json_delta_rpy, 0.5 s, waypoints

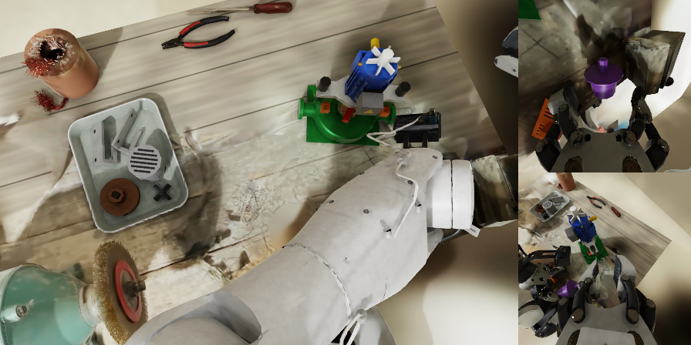R 491 -330 254, 63 58 -51, 68 -74 -1, 28. L 341 -237 89, 1 -53 -85, -34 -80 49, 95. Camera 344 107 703, 19 -11 -98, -31 -95 4

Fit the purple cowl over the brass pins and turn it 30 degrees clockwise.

{"right": {"position": {"x": -1.3, "y": -4.5, "z": -2.7}, "rotation": {"roll": 0.6, "pitch": -0.8, "yaw": 0.4}}, "left": {"position": {"x": 3.8, "y": -26.3, "z": -43.9}, "rotation": {"roll": 0.0, "pitch": 0.2, "yaw": 0.0}, "grip": 0.80}}
